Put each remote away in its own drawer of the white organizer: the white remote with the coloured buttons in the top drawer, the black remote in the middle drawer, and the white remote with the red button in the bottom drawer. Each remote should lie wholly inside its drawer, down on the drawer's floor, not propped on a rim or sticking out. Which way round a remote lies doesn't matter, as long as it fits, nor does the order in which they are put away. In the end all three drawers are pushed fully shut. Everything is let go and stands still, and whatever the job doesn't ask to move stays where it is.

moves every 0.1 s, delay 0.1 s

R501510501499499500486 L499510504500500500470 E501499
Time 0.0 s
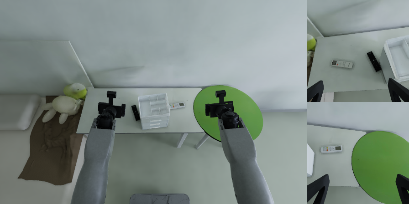C557 R586679363511561578598482500089e577649212 L444681364495562579599513496089e447649213 E500558

R504519502498497501486 L499522508500500499470
R505527502497496501494 L498531512501500499484
R507526503497496500500 L498535513
R506523504497496501500 L499534513
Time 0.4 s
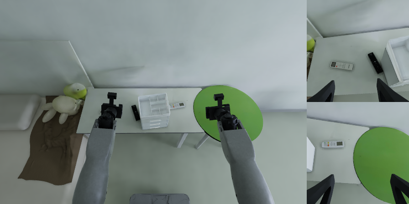C557 R586688362508564576598483505075e579648212 L443689368495560580599513496059e448649216 E500558

R505522505498496501500 L499533515501501499500
R506523504498496501500 L500533516
R506525503497496501500 L499535515
R505516503498498500500 L500524510
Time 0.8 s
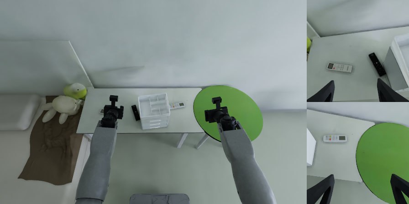C557 R587698363502568574598485511076e582648215 L441702373496559580599513496059e448648223 E500558

R505515504498498500500 L501523511501500498500
R504519505498496501500 L501528514
R506524505498496501500 L500536514
R509516503 L502523510500501499500
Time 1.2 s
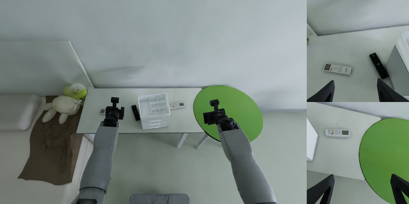C557 R586705363499570572598486515076e584648217 L441711377496558581599513496059e449648229 E500558

R506516503498498501500 L502522511
R503520504497496502500 L500528514502501498500
R505524505497496501500 L499536515
R508514505 L501522511
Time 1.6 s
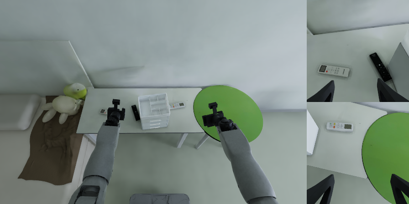C557 R588716363494573568597488520076e586647221 L440724382497557582599512495059e450645240 E500558

R507514504499497500500 L502520513
R504520504498496501500 L502526516502501499500
R507525505497496501500 L501531514
R508513505 L502519512
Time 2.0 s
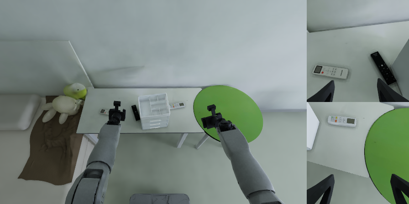C557 R588725364490575566596490525076e588646226 L439735387497556583599511495059e451641253 E500558

R506502505 L503508509501500499500
R504508505499498500500 L503515512
R504520504498496501500 L502528509
R507517504 L502526508499501498500
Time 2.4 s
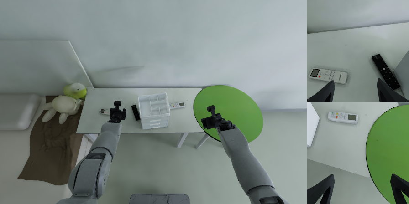C557 R588728365488576564595492528076e589646229 L438741390497555584599511496059e453635267 E500558

R510521503498498500500 L503521512
R507514502 L501516512502500499500
R504508503 L501514507e502500524
R504515504500498500500 L503514505502501499500e499527490
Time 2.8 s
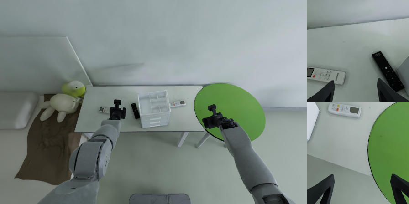C557 R592730368485578561594493532076e595648234 L439742396498555584599510496059e456630281 E500558

R504514503 L502519505
R507521504498498500500 L499519509e496541484
R506516503 L497522508501500499500e495542485
R506518503499498501500 L495530502
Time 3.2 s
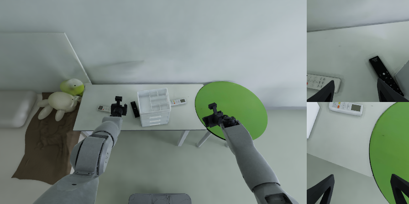C558 R593723360484579559594494534076e597643225 L443733393500552585599509495059e457624275 E500558

R506525504498496501500 L497536497
R507521503498497500500 L500527506501501498500
R508525504498497500500 L502520512502501498500e499529503
R505516505 L500520512503500499500
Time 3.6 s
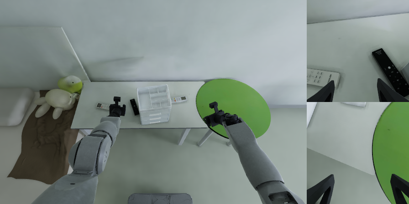C558 R594726364480581555592496539076e601647232 L442739397500553585600508495059e457628280 E500558

R506515505499498500500 L500522509503500499500
R506521503498494500500 L500526506501500499500
R505518501499494499500 L499525507501501498500
R509521502498492498500 L500525504
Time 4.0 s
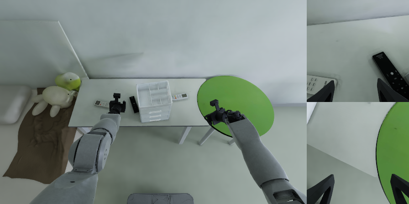C557 R592721367475582552589498545076e604645235 L440734402500550586600507496059e457626282 E500558

R507513503499495499500 L498523508502500499500
R509513503499496499500 L498523508e498531501
R507515502498490498500 L502524496503503498500e497531492
R506524498496483497500 L504527482504506498500
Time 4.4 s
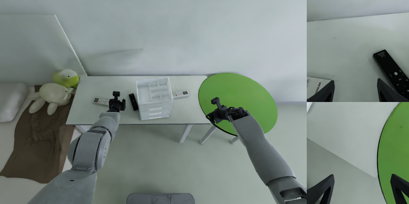C557 R593717367472584547584499554076e610641237 L440730404501549587600506495059e456625281 E500558

R510518500497485496500 L502523477502504498500
R513503507500494497500 L500518476
R510496507 L501506478499502500500
R504501502500495499500 L503499477e499533448
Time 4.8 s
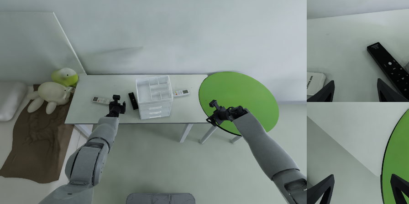C558 R595718362468587538575498566076e614635238 L443729396508546589599505489059e454631269 E500558

R503502501499495499500 L502498478500502500500e501525457
R505505500498493498500 L506499472500503499500
R506502503500495499500 L509502477499503499500
R507499504 L505506482
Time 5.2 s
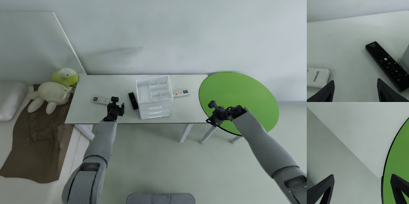C558 R594720361466588535569498572076e615634241 L443725390509544590599506487059e452640252 E500558

R505502501499494499500 L505502476498503499500
R504506499498490498500 L508491470501505499500
R507506501498489497500 L507489463501505500500
R507500505500493498500 L502504466498503500500
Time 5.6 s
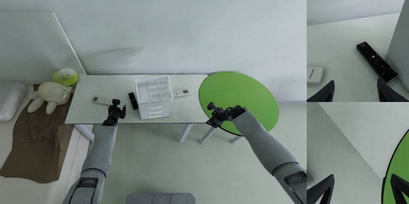C558 R594723360464589529561499579076e616633244 L447720383514542590598505482059e452644240 E500558

R507500504499493498500 L507506467498503500500
R505504500498490497500 L513498468499504499500
R505506499498488497500 L518489468501505499500
R505501502500493499500 L511497475
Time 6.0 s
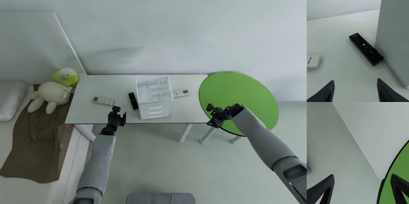C558 R594725359464591522550499587076e616631248 L450718370518543589597505477059e450647225 E500558

R507500503500494499500 L514503474498502500500
R506503500499492498500 L521502472498503500500
R505504499498491497500 L528496472500504499500
R504500503499494498500 L518502478
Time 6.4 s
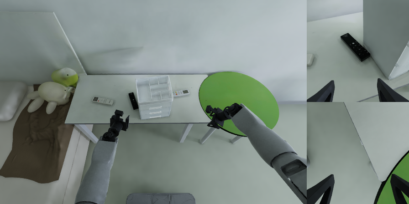C558 R594727358464592516539499592076e616630251 L457715362522542588596505473059e450648215 E500558

R504499504500496499500 L520504480
R504500502500496499500 L526502480499501500500
R502501500499496499500 L535498480500503499500
R502500501 L526502484
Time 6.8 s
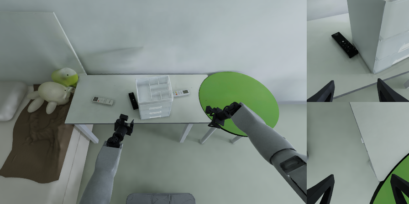C558 R595728358465593513533499594076e616629254 L466714355524542587596506471059e452648207 E500558

R503498503 L522504483
R502498503 L525502481499501500500
R503499501 L532500478
R503500501 L523504483
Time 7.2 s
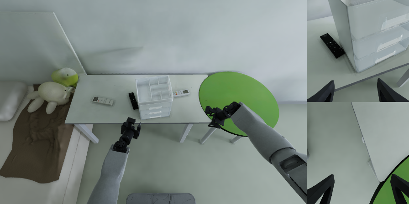C558 R595728358465593512532500595076e616628254 L476713349526542587595506469059e455648201 E500558

L525504483499502499500
L527501482
L530499481500502500500
L521502484
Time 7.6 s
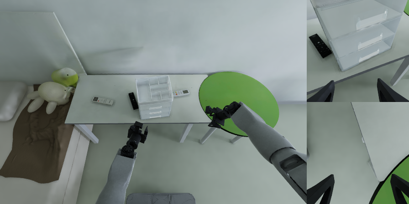C558 R595727358465593512532500595076e616628254 L486712343528541587594506467059e459648196 E500558

L525503483
L527502482499501500500
L532500480
L525502484
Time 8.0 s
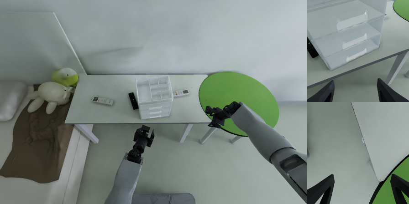C558 R595727358465593512532500595076e616628254 L496712337529541586594506465059e462647191 E500558

L521503485499502499500
L518502487e499500492
L516501488
L514502489
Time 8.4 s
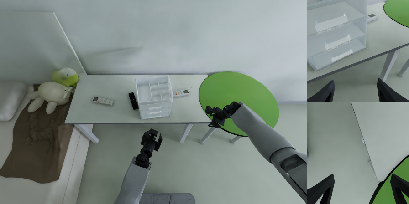C558 R595727358465593512532500595076e616628254 L506711332532541586593505463059e465647188 E500558

L511504489
L507504492499501500500
L508502494e495502498
L506502495e494502499
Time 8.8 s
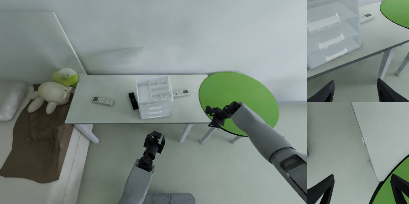C558 R595727358465593512532500595076e616628254 L510711329532541585593505463059e465646186 E500558

L506503495
L504503495
L505503495
L506503495
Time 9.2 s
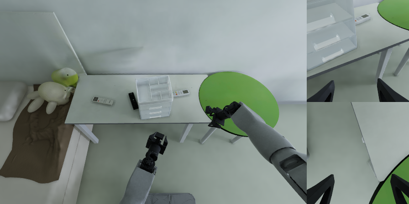C558 R595727358465593512532500595076e616628254 L513710328533541585592505462059e464646186 E500558

L504504495
L502504496e496502499
L501504498e496502500
L501503499
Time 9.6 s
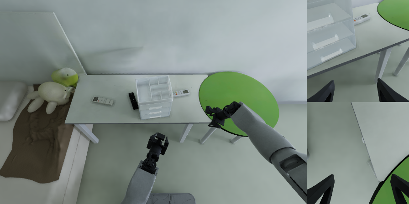C558 R595727358465593512532500595076e616628254 L515710327533541585592505462059e465646185 E500558

L498504499
L498503499
L499503499
L500502499
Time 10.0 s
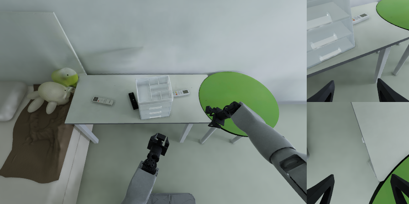C558 R595727358465593512532500595076e616628255 L515710326533541585592505462059e464646185 E500558

hold
L500502499
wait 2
B503496504
B505491510
B507487514
B509484516
B510483517
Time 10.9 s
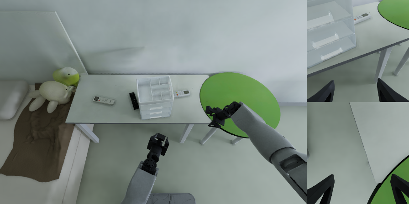C558 R595731358465593512532500595076e615632254 L514714326533542585592505462059e463650185 E500558

B510483517
B511483517
B511482517
B511482517
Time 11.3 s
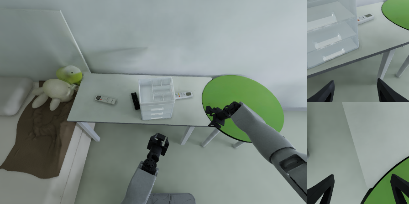C558 R589729354465593512532500595076e610630250 L508712322533542585592505462059e458648181 E500558

B510482517
B510482517
B510483517
B510483518
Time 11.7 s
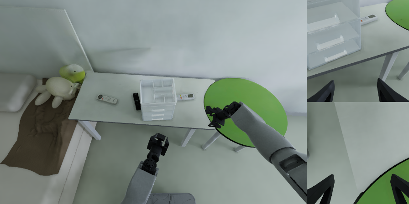C558 R595731354465593512531500595076e617632251 L515715322532542585593505463059e466650180 E500558

B510483517
B510482517
B510482517
B510482517
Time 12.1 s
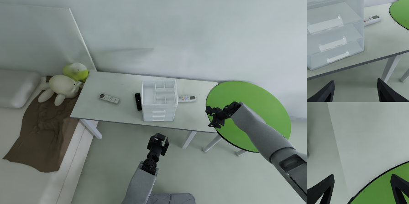C558 R594728359465593512531500595076e615629255 L513711326532542585593505463059e464647184 E500558

B511482517
B511482517
B511482517
B510482517
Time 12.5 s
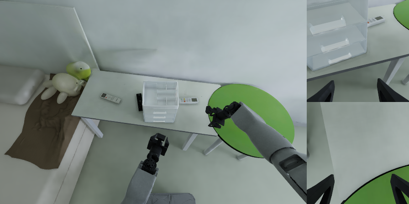C558 R594730358465593512532500595076e615631254 L514713326533542585592505462059e463649185 E500558

B510482517
B510483517
B510483517
B510483517
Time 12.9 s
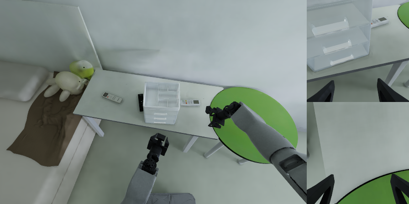C558 R594730360465593512532500595076e615631256 L513714327532542585592505462059e463649186 E500558

B510482517
B510482517
B510482517
B510482517
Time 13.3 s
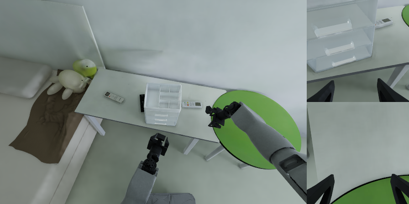C558 R596730356465593512532500595076e616631252 L516714324533542585592505462059e464649183 E500558

B510482517
B510482517
B510482518
B510482518
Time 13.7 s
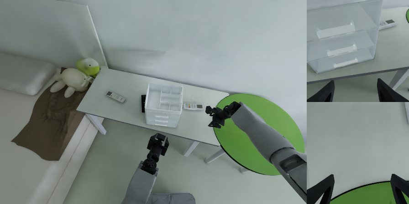C557 R592729360465593512531500595076e613630257 L511713328532542585593505463059e462648186 E500558

B510482518
B510483517
B510483517
B510483517
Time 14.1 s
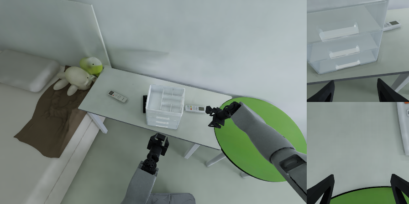C557 R595730356465593512532500595076e615631252 L514713325533542585592505462059e463648184 E500558

B510482517
B510482517
B510482517
B510482517
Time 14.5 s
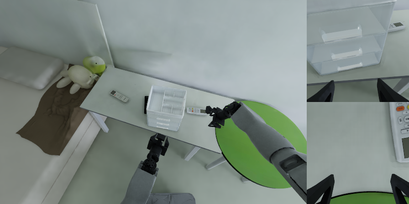C558 R594725360465593512532500595076e614626256 L513709329533542585592505461059e462644188 E500558

B510482517
B510482517
B510482517
B510482517
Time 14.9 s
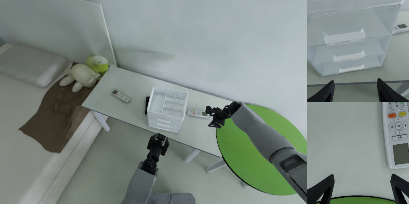C558 R595731359465593512532500595076e615631256 L514714327532542585592505462059e464649186 E500558

B510482517
B510482517
B510482517
B510482517
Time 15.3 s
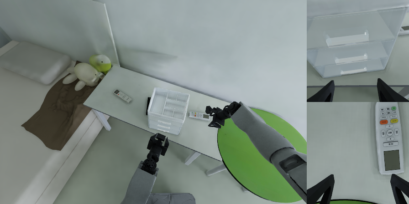C558 R595730358465593512532500595076e616630254 L514713326532542585592505462059e464648184 E500558

B510482517
B510482517
B509482517
B509482517
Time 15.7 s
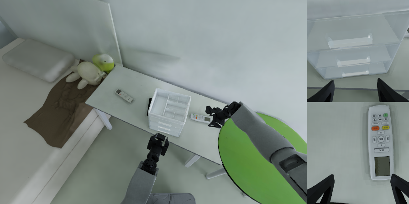C557 R596727360465593512532500595076e616628256 L515710329533542585592505462059e464646187 E500558

B509482517
B510482517
B510482517
B510482517
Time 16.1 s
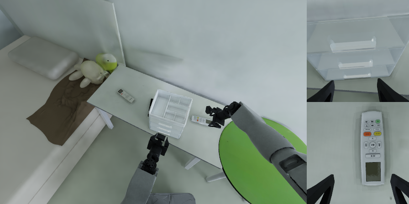C558 R594729357465593513533500594076e613630253 L513712326534542584592505461059e461648186 E500558

B510482517
B510482517
B507487512
B504491507
